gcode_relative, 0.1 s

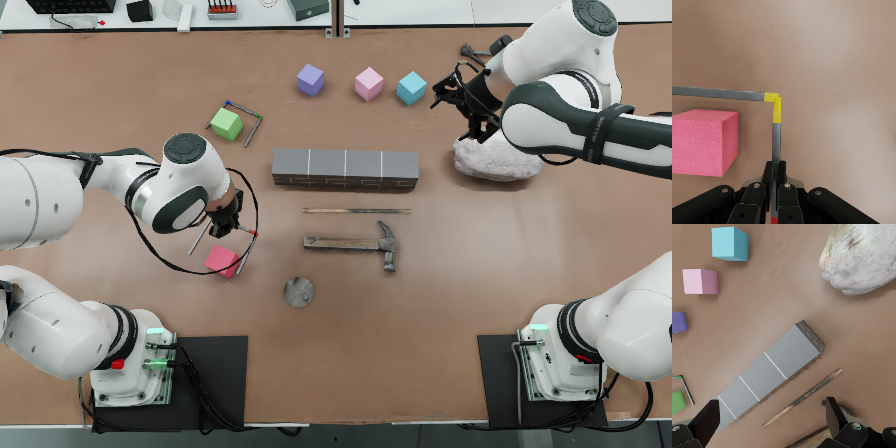R 415 -220 305, 18 30 -94, -67 -66 -34, 89. L 263 278 100, -1 1 -100, 93 -38 -1, 7. Camera -87 20 1037, 35 0 -94, -1 -100 -1

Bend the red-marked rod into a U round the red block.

T1 G91 G1 X-0.3 Y0.2 Z0.3 A0.0 B0.0 C0.0 S88.8
T2 G91 G1 X0.0 Y0.0 Z0.0 A0.0 B0.0 C0.0 S0.0
